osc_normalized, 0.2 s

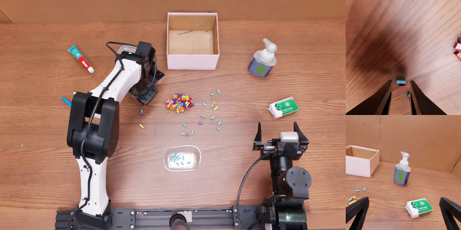R 242 -269 178, 99 -9 -10, -7 -98 21, 91. L 403 132 29, -1 -1 -100, -62 -78 1, 23. Camera 24 31 909, 34 0 -94, -2 -100 0

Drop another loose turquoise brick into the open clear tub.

[0.000, 0.000, 0.000, 0.000, 0.000, 0.000, -1.00, -0.014, 0.003, -0.048, 0.008, 0.029, -0.058, 0.48]
